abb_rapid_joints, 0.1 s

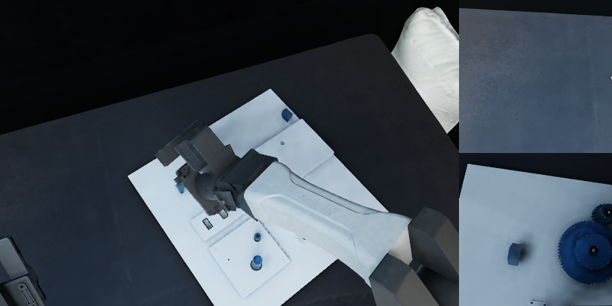R joints 25 113 82 -29 1 1, 407 -62 43, 46 20 -86, 40 -91 0, 10. L joints 0 71 69 -41 0 -1, 330 251 208, 73 0 -69, 1 -100 1, 74. Camera 148 7 755, 42 -18 -89, -37 -93 1
T_ROB_R: MoveAbsJ [25.0,113.0,82.2,-29.1,0.6,1.0], vmax, fine, tool0;
T_ROB_R: g_MoveTo 9.6;
T_ROB_L: MoveAbsJ [0.3,71.4,69.3,-41.3,0.0,-0.9], vmax, fine, tool0;
T_ROB_L: g_MoveTo 73.8;

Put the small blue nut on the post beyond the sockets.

T_ROB_R: MoveAbsJ [24.9,113.7,84.0,-29.8,0.4,0.3], vmax, fine, tool0;
T_ROB_R: g_MoveTo 0.0;
